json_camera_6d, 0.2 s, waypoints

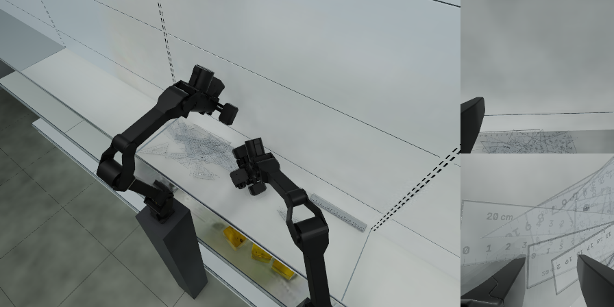R 50 65 1100, -29 8 95, -40 -92 -5, 31. L -28 -163 970, 48 -8 87, 78 50 -38, 86. Camera 949, 0 -60 -80
{"right": {"position": [0.050, 0.065, 1.100], "rotation": [-0.869, 0.394, -0.301, -0.399, -0.916, -0.048], "gripper": 0.031}, "left": {"position": [-0.028, -0.163, 0.970], "rotation": [0.404, -0.865, -0.298, 0.779, 0.496, -0.382], "gripper": 0.086}}

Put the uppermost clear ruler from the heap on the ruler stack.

{"right": {"position": [0.049, 0.064, 1.104], "rotation": [-0.870, 0.392, -0.301, -0.396, -0.917, -0.048], "gripper": 0.032}, "left": {"position": [-0.028, -0.163, 0.970], "rotation": [0.404, -0.865, -0.299, 0.780, 0.496, -0.382], "gripper": 0.086}}
